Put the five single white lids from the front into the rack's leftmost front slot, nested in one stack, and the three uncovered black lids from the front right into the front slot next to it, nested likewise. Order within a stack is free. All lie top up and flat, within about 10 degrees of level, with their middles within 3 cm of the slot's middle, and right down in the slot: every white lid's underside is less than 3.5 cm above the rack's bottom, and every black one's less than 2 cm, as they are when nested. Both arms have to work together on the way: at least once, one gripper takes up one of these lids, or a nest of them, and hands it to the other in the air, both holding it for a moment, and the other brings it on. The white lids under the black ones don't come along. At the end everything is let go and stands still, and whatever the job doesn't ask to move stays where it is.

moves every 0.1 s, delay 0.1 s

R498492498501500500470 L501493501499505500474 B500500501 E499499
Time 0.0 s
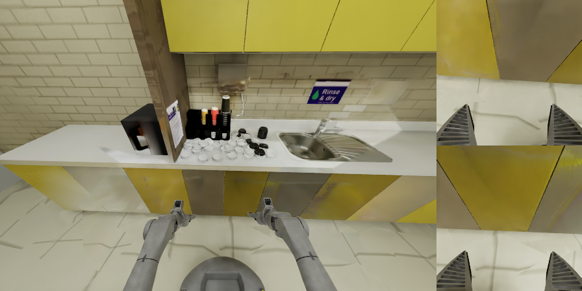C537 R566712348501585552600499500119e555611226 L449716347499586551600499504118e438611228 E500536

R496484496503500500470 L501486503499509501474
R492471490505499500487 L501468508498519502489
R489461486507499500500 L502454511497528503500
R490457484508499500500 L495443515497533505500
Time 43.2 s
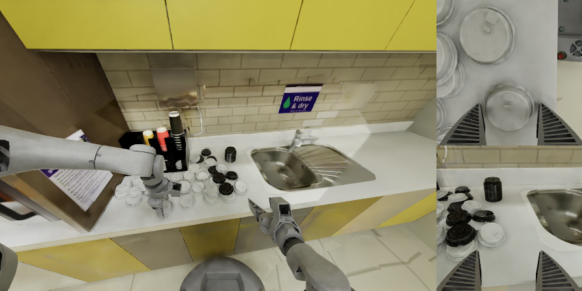C536 R547638330497553585600499505088e553580175 L430660334485598511506512401080e393522293 E500536

L500500500500500500492
L500500500500500500492
L500500500500500500492
L500500500500500500492
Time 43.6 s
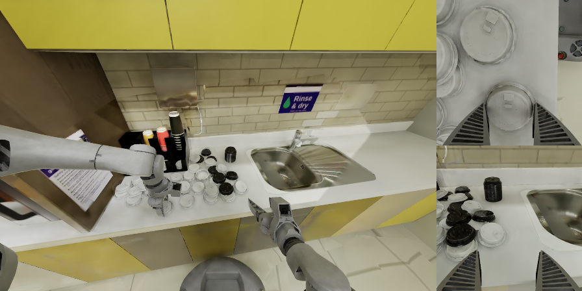C536 R547638330497553585600499505088e553580175 L430660334485598511506512401069e393522293 E500536

L500500500500500500492
L500500500500500500492
L500500500500500500495
L500492500500500500506
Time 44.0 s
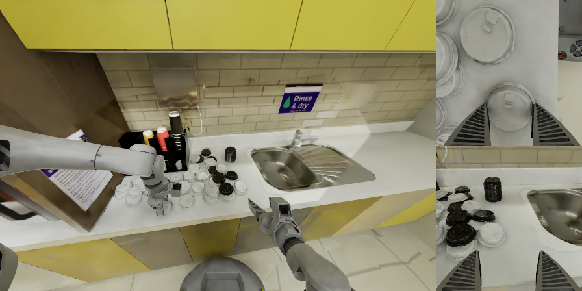C536 R547638330497553585600499505088e553580175 L430660334485598511506512401068e393521293 E500536

L500484500
L498469502
L496458505
L484458525
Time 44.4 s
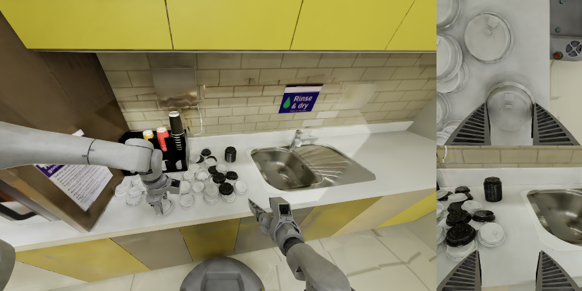C536 R547638330497553585600499505088e553580175 L430650333486599509506510401068e391516290 E500536

L473463542503500500500
L464467557505500500500
L458473561504500500500
L450478557503500500500
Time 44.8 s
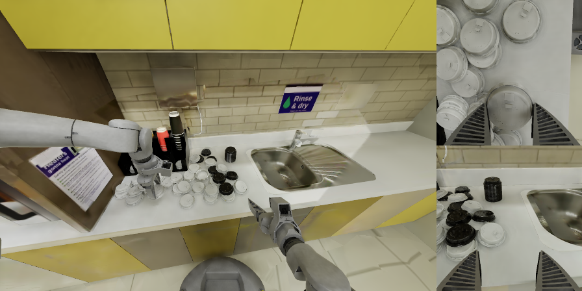C536 R547638330497553585600499505088e553580175 L416638351485598512506513401068e390508286 E500536

L445480551503501500500
L439483542503500500500
L435485537
L432488530502500500500
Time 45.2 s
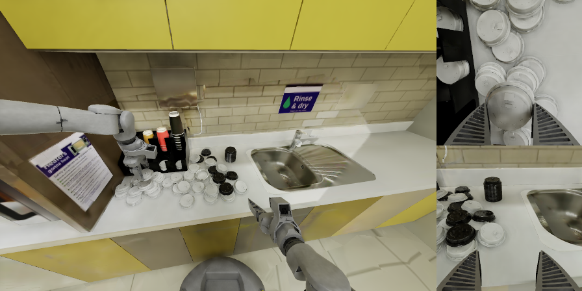C536 R547638330497553585600499505088e553580175 L392631369485598515506516402068e390506284 E500536

L430488528503501500500
L435491530504501500500
L439493534504500501500
L459498545506501501500
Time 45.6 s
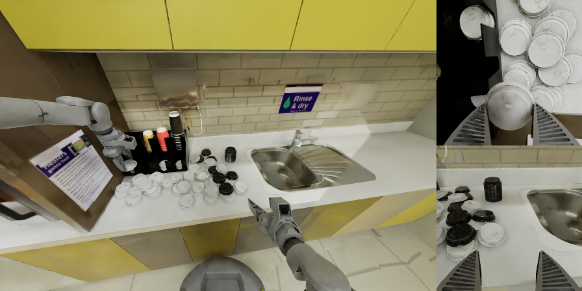C536 R547638330497553585600499505088e553580175 L365626383485597521506522403067e392509288 E500536

L477503555508502501500
L491506542506502501500
L497508527504502501500
L500505513
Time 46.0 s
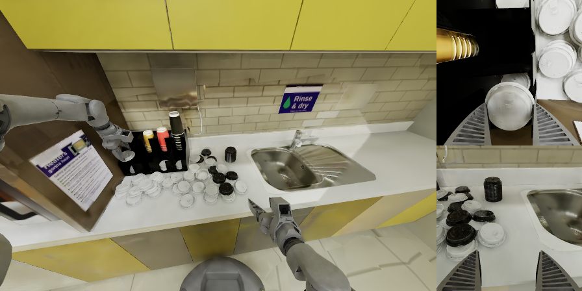C536 R547638330497553585600499505088e553580175 L358626400484594531503532405067e399513298 E500536

L501503504
L502501501
L502500501
L502500501
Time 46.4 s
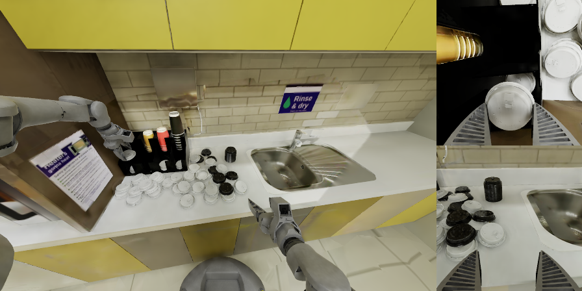C536 R547638330497553585600499505088e553580175 L358627401484594531503532405067e401515300 E500536

L502500501
L502500501
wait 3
L499508501
L499516501502500500500
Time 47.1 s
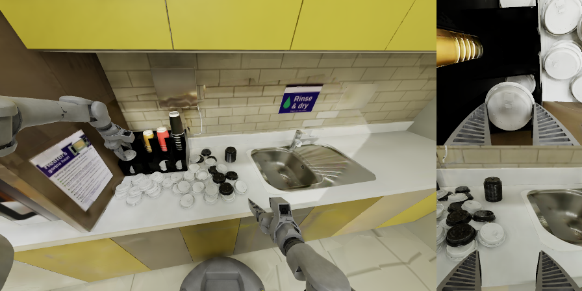C536 R547638330497553585600499505088e553580175 L359627402485593532503533406067e400516300 E500536

L499534498503500500500
L498547495504500500500
L496546491503500501500
L497539491502500501500
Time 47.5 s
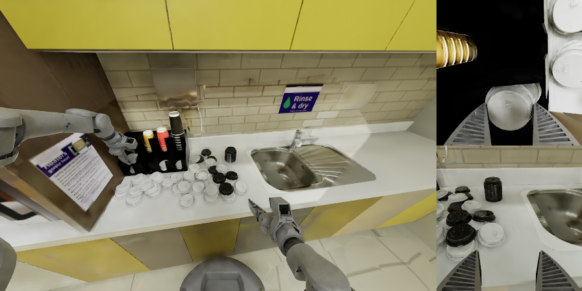C536 R547638330497553585600499505088e553580175 L359641403485591539503539408067e399521300 E500536

L497529494
L497524495
L499519499
L502517500
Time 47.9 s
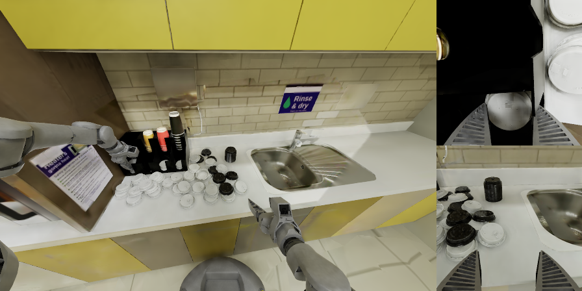C536 R547638330497553585600499505088e553580175 L358649402484590540503541409067e400526300 E500536

L502511499
L502506498
L501502499
L501502499
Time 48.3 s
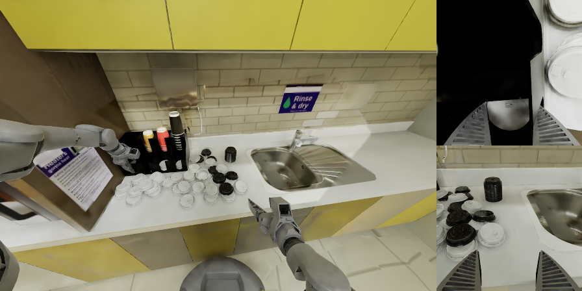C536 R547638330497553585600499505088e553580175 L358652402484591539503540408067e401529302 E500536

L501502499
L501502499
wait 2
L501501502
L500501505
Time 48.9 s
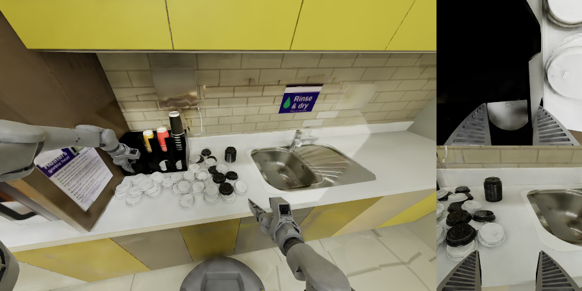C536 R547638330497553585600499505088e553580175 L358652402484591539502540408067e402529302 E500536

L500502504
L500502501
L500501500500500500514
L500500500500500500508
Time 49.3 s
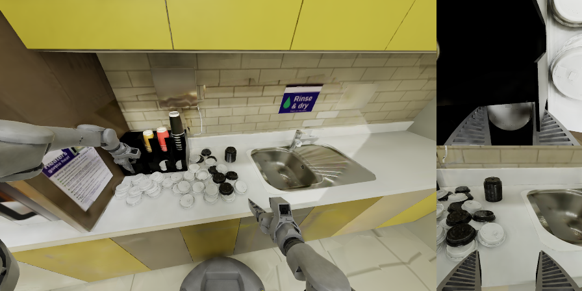C536 R547638330497553585600499505088e553580175 L358652403484591539502540408071e403530303 E500536

L500495500
L500491499
L498479498
L496469496
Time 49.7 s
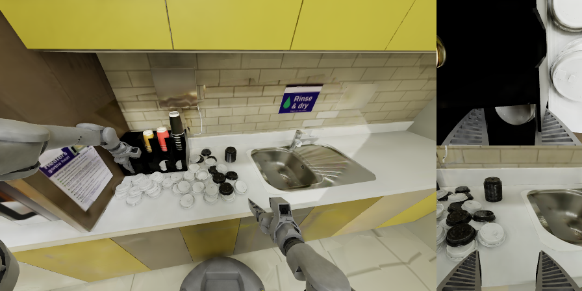C536 R547638330497553585600499505088e553580175 L359649403485591539502540408076e402527302 E500536

L496456498497499500500
L497448498494499500500
L499456501495500500500
L500468504497500500500
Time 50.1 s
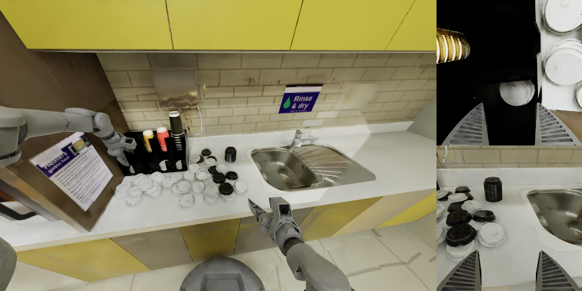C536 R547638330497553585600499505088e553580175 L359633401485593533503533406076e400519300 E500536

L500484502
L501494502e498498498
hold
L496503496
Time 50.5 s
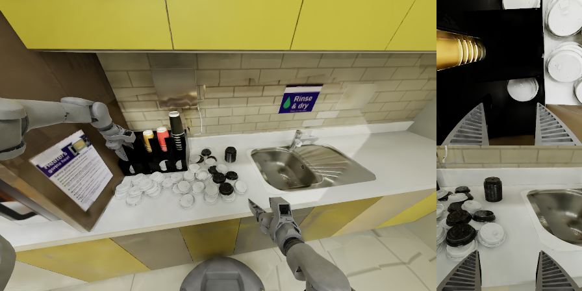C536 R547638330497553585600499505088e553580175 L360628402486594532503533406076e401517301 E500536

L496502497
L497500498
L497500498
L498500499
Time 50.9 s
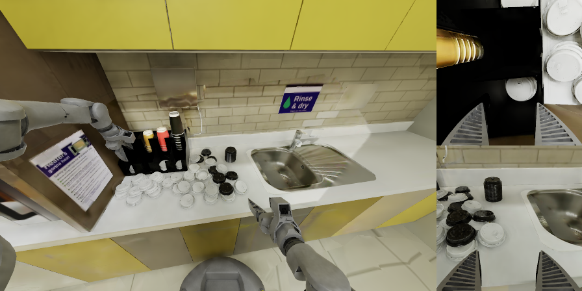C536 R547638330497553585600499505088e553580175 L359629402485594531503532405076e401517301 E500536

hold
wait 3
L502499491499500500500
L505498482497500500500
L512495464494499500500
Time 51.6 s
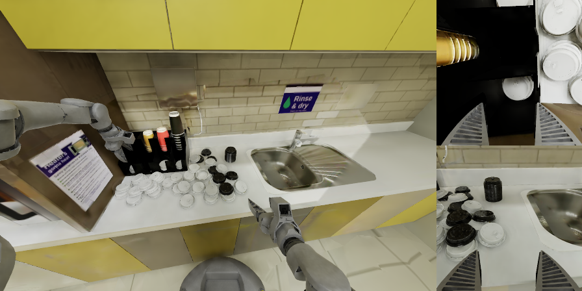C536 R547638330497553585600499505088e553580175 L360629398485595529503530405076e398515297 E500536

L518493451492498499500
L536493456494499499513
L551497467496501499513
L565501477498503499508
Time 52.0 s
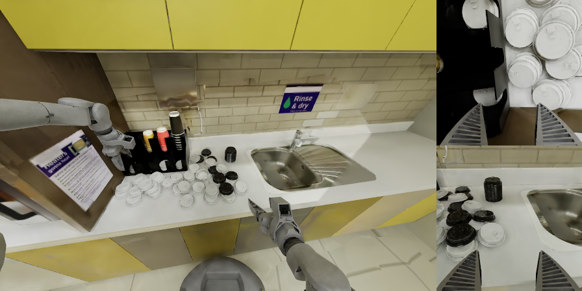C536 R547638330497553585600499505088e553580175 L373629379485597519503519402086e391509287 E500536

L569504482499503499500
L572506483499503500500
L572507482499503500500
L572509480498504500500
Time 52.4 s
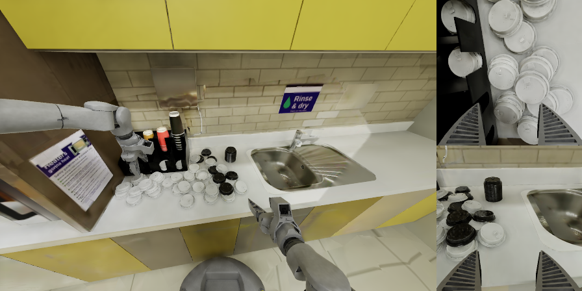C536 R547638330497553585600499505088e553580175 L401631372486597517500518402087e391507287 E500536

L572511479498504500500
L570516474498504500500e514508521
L567520469498504500500e515513522
L562529461497504500500
